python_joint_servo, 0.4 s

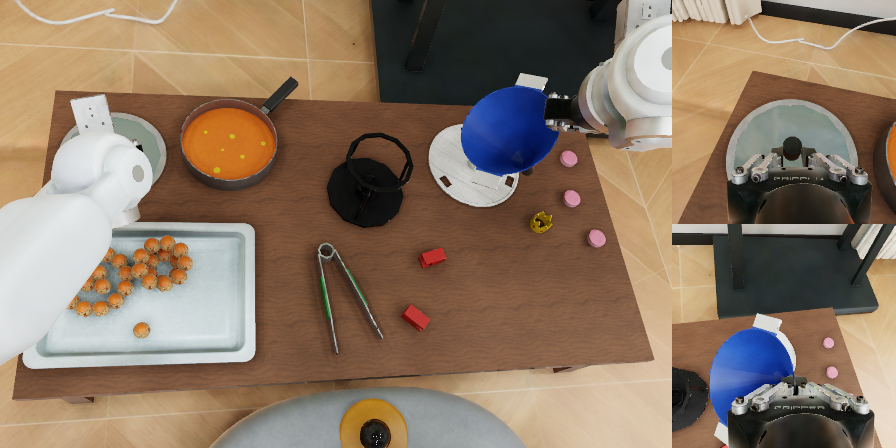R joints 50 52 -101 104 158 -9 65, 550 -252 493, 41 -28 -87, -23 -95 20, 1. L joints 22 -45 35 -69 -93 22 -37, 651 370 250, 59 15 -79, 25 -97 0, 22. Camera 158 198 1068, 39 -20 -90, -10 -98 18
right.servo_j([0.869, 0.906, -1.762, 1.818, 2.759, -0.158, 1.143])
right.gripper.move(0.001)
left.servo_j([0.391, -0.782, 0.606, -1.204, -1.627, 0.384, -0.643])
left.gripper.move(0.022)

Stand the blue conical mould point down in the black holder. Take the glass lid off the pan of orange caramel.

right.servo_j([0.777, 0.865, -1.557, 1.776, 2.828, 0.007, 1.167])
right.gripper.move(0.000)
left.servo_j([0.391, -0.782, 0.606, -1.203, -1.627, 0.382, -0.640])
left.gripper.move(0.006)
